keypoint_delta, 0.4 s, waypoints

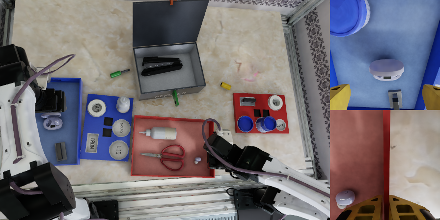R 331 823 19, -1 100 9, 100 1 -3, 4. L -223 749 164, -1 100 0, 100 1 9, 72. Camera 860, 18 96 22, 98 -19 0

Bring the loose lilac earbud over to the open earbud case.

R530500512504500498495500500 L500500500
